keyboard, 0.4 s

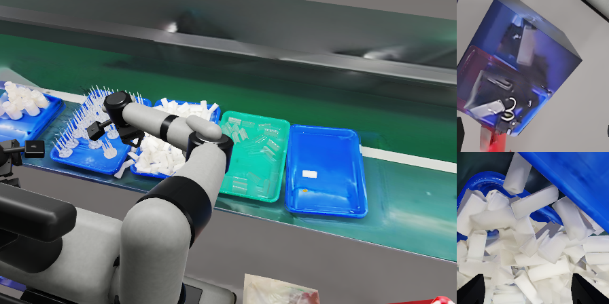R -291 808 584, 1 100 0, -45 0 89, 54. L -555 745 411, 1 100 0, 33 0 -95, 89. Camera 932, 0 83 55, 100 0 0

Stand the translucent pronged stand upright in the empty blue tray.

R> a44 f2 w8 q4
